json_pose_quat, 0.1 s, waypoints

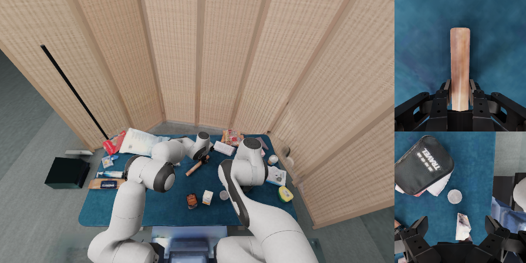R 321 -257 311, -2 -1 -100, -100 0 2, 85. L 579 -87 30, -1 1 -100, -72 -69 0, 25. Camera -40 -28 1160, 63 -2 -78, -1 -100 2
{"right": {"position": [0.321, -0.257, 0.311], "rotation": [0.010, 0.707, -0.707, -0.006], "gripper": 0.085}, "left": {"position": [0.579, -0.087, 0.030], "rotation": [0.004, -0.919, 0.394, 0.005], "gripper": 0.025}}

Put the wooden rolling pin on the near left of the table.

{"left": {"position": [0.559, -0.067, 0.088], "rotation": [0.000, -0.919, 0.395, 0.000], "gripper": 0.000}}
